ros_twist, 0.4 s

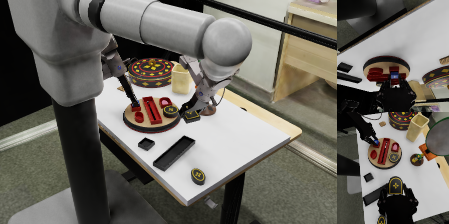R 313 -192 121, 12 52 -85, 97 -23 0, 52. L 259 71 60, 34 -15 -93, 40 91 0, 26. Camera -359 -932 783, 51 66 -55, 79 -61 0

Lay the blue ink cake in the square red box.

right_twist: {linear: {x: 0.000, y: 0.000, z: 0.000}, angular: {x: 0.00, y: 0.00, z: 0.00}}
right_gripper: {position: 0.011}
left_twist: {linear: {x: 0.001, y: 0.000, z: -0.008}, angular: {x: 0.01, y: -0.01, z: 0.00}}
left_gripper: {position: 0.038}
